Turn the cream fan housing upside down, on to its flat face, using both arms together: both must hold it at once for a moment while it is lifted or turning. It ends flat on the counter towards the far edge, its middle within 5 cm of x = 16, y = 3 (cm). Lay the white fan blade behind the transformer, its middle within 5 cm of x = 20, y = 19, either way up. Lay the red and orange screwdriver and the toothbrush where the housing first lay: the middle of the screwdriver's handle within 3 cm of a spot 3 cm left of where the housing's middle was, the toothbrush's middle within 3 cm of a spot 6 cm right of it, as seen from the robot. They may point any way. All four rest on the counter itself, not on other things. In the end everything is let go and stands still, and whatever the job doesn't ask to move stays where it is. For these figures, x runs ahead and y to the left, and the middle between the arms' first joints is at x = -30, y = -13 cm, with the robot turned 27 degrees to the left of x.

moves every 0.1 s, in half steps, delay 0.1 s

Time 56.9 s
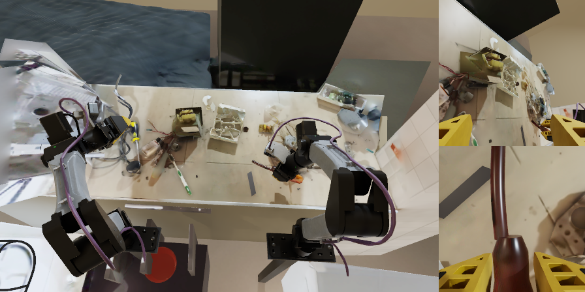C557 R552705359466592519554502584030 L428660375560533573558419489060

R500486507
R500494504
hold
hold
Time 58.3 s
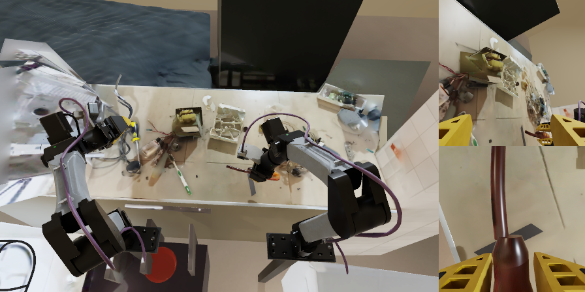C557 R527702355462592510532503595030 L428660375560533573558419489060

R410508522506488499500
R408508521506486499500
R408508518505486501500
R408510518505486501500
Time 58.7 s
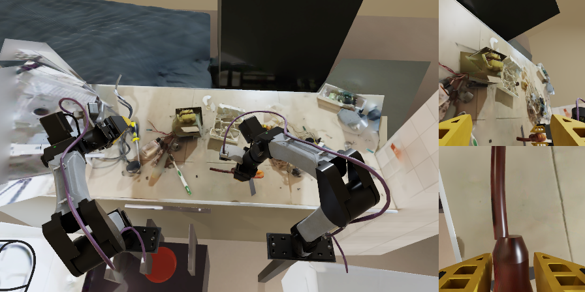C557 R512702356461592505522503598030 L428660375560533573558419489060

R407512517505486501500
R405512518507486500500
R404512516507484500500
R404512516507484500500
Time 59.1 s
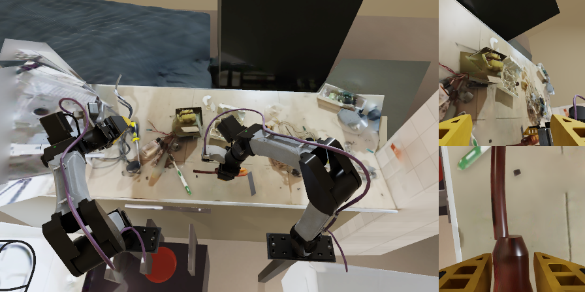C557 R498702356461592502511503599030 L428660375560533573558419489060

R405512513504484500500
R407516510503484498500
R410518506502484496500
R416522500500484496500
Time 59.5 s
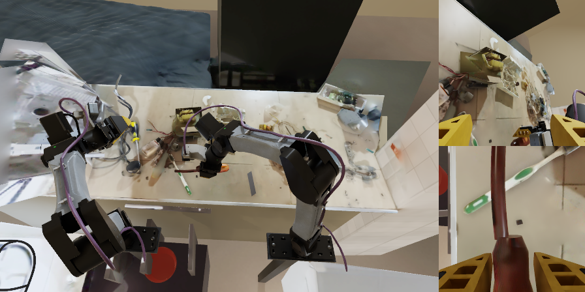C557 R481700358458591500500500600030 L428660375560533573558419489060

R416526497499482494500
R419528493498482492500
R418528492498480492500
R418530489498478492500
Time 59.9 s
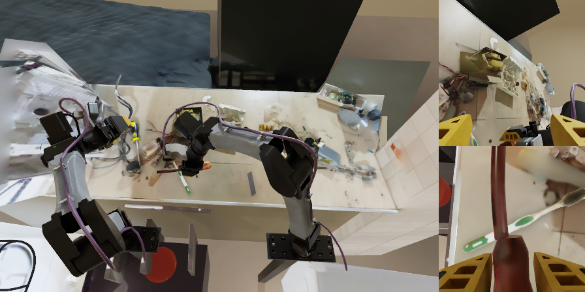C557 R467700358458591497491500600030 L428660375560533573558419489060

R418530489498476492500
R422532487498476492500
R423540486497476490500
R425546485497476490500
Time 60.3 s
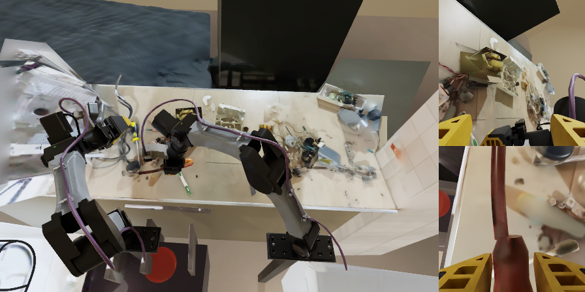C557 R451699359457590494481497598030 L428660375560533573558419489060

R430552484494476490500
R445576487494480490500
R456596489493484488500
R474598488491488489500
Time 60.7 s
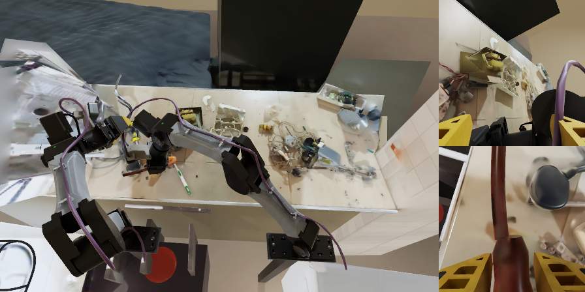C557 R439703360458591492473496596030 L428660375560533573558419489060

R487588487492492491500
R497574483493494492500
R497558483495494496500
R497560483495494496500
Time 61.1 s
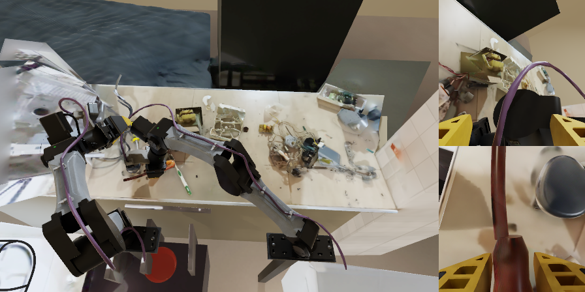C557 R438710360461592490472499596030 L428660375559533573558419490060

R498562485495494496500
R494558487496494498500
R493554488497494499500
R491552489497494499500
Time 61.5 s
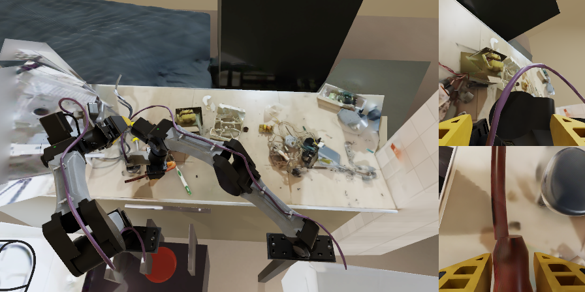C557 R439712359463592489472500596030 L428660375559533573558419490060

R491552489497494499500
R491548489498494501500
R491548489498494501520
R494544490497494499520
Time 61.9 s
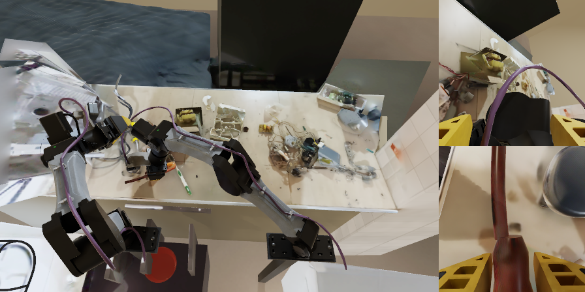C557 R439714359463592488471500596037 L428660375559533573558419490060

R494528494499496498512
R498518497
R500506500
R499496503
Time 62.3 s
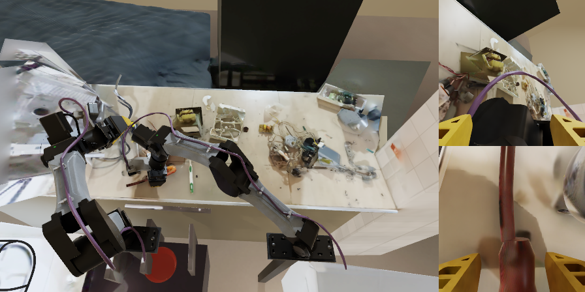C557 R438718358464592487469502595049 L428660375559533573558419490060

R502466503502500503500
R508436505504500507500
R513406506503502510500
R519378507506502513500
R548358510507512512500
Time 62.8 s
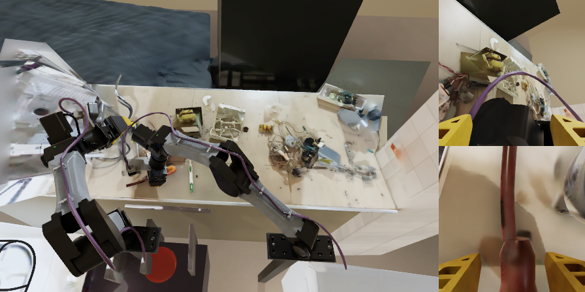C557 R438716357462592487468501595049 L428660375559533573558419490060

R578356509505520509500
R596378512503528505500
R593400525505536504500
R588422529505538501500
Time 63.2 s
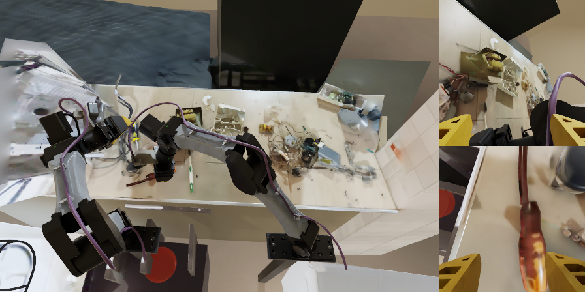C557 R450700356461591489475501597049 L428660375559533573558419490060

R588434526506538499505
R590434525506540499505
R592430524507540500500
R593426525510540501500
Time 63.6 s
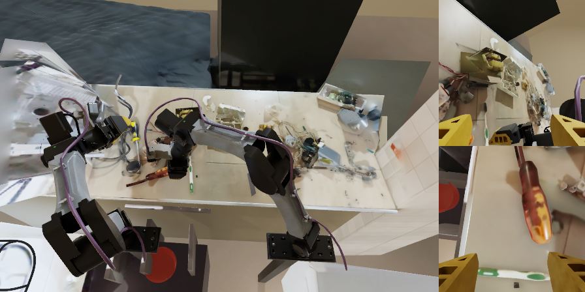C557 R463696356462592493489503599053 L428660375559533573558419490060

R596426526509540499500
R596432523508540498500
R600436521507540496500
R607442514506540494500
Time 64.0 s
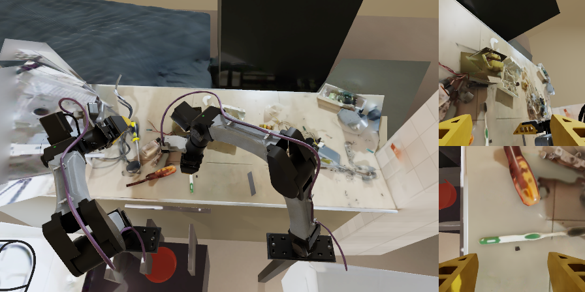C557 R475689359462592500505501600053 L428660375559533573558419490060

R609444511505540492500
R614446506504540491505
R615448505501540490505
R614456499500538488500
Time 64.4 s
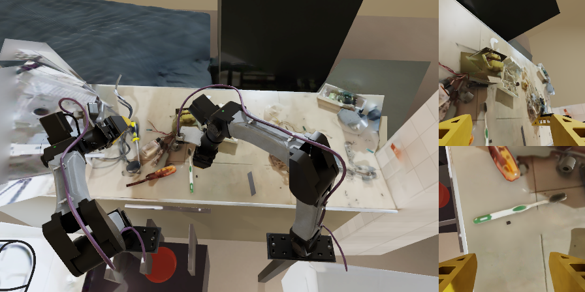C557 R487682362462592508520499598058 L428660375559533573558419490060

R593466495498532489500
R584470491498528489500
R576474491498524489500
R576474494498524489500
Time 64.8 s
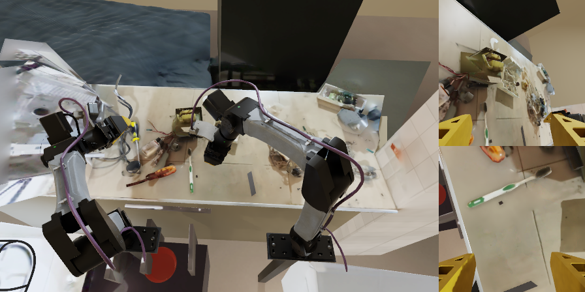C557 R496679362464593511530500595058 L428660375559533573558419490060

R572474491500522488500
R565474488501520490500
R560478487499520491500
R558478488499518491500
